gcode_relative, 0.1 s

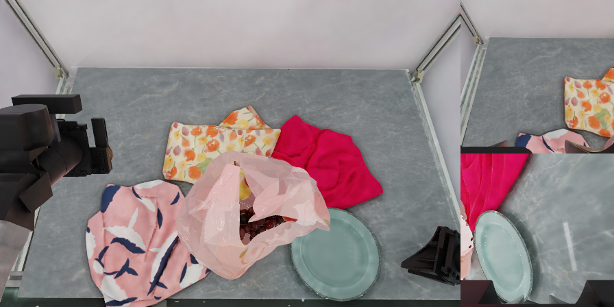R 146 -380 66, 30 57 -77, -26 -72 -64, 31. L 337 306 241, 74 1 -68, 1 -100 0, 73. Camera 74 25 801, 43 0 -90, 1 -100 0

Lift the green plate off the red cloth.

T1 G91 G1 X-0.6 Y0.1 Z-0.1 A0.2 B-0.2 C-0.1 S30.2
